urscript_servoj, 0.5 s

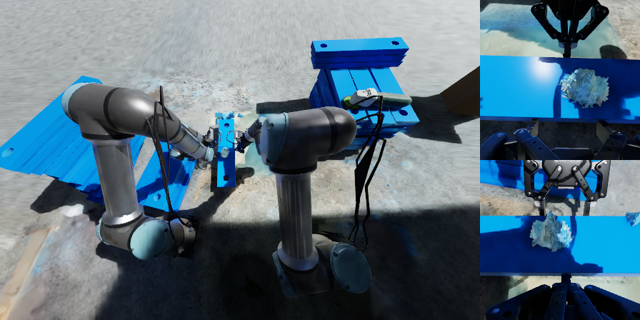R joints 105 -39 101 -155 -60 98, 540 115 63, -7 50 -87, 99 14 0, 0. L joints 83 -44 121 -176 -118 -107, 522 247 54, 6 -49 -87, -99 -14 1, 88. Camera 73 -3 940, 41 9 -91, 11 -99 -5
servoj([1.8285, -0.6879, 1.7620, -2.7112, -1.0466, 1.7093]) # right
rq_move(255) # right
servoj([1.4467, -0.7624, 2.1150, -3.0700, -2.0680, -1.8732]) # left
rq_move(0) # left

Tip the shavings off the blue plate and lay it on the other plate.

servoj([1.8379, -0.8016, 1.7673, -2.6281, -1.0137, 1.7343]) # right
servoj([1.4598, -0.9388, 2.1134, -2.8718, -2.0588, -1.8327]) # left
